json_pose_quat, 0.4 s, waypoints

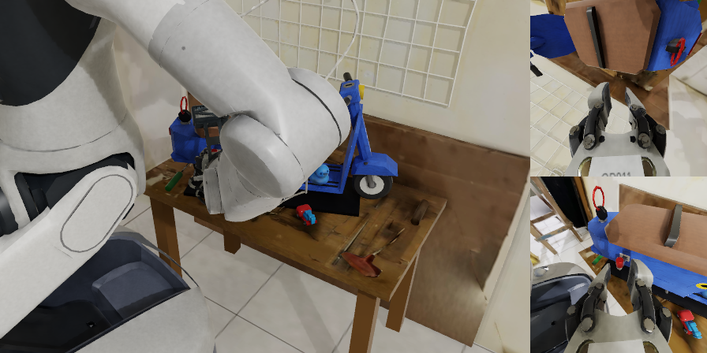R 276 -32 161, 43 87 -25, 90 -44 0, 29. L 384 98 282, 25 -31 -92, -56 73 -40, 24. Camera -219 -780 684, 54 64 -55, 76 -65 0
{"right": {"position": [0.276, -0.032, 0.161], "rotation": [0.322, -0.671, -0.417, -0.521], "gripper": 0.029}, "left": {"position": [0.384, 0.098, 0.282], "rotation": [0.068, -0.315, 0.927, -0.191], "gripper": 0.024}}

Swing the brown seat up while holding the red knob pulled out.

{"right": {"position": [0.281, -0.022, 0.140], "rotation": [0.324, -0.664, -0.401, -0.541], "gripper": 0.031}, "left": {"position": [0.414, 0.050, 0.253], "rotation": [0.071, -0.313, 0.925, -0.201]}}
